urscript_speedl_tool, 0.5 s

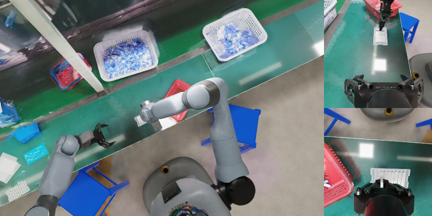R -78 1281 246, -9 98 15, -88 -1 -47, 8. L -287 1254 134, 50 82 27, 47 0 -88, 103. Camera 1303, 0 98 22, 100 0 0

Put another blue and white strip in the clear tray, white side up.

speedl(in_tool([0.000, 0.000, 0.000, 0.00, 0.00, 0.00]), a=5) # right
rq_move(250) # right
speedl(in_tool([0.000, 0.000, 0.000, 0.00, 0.00, 0.00]), a=5) # left
rq_move(0) # left
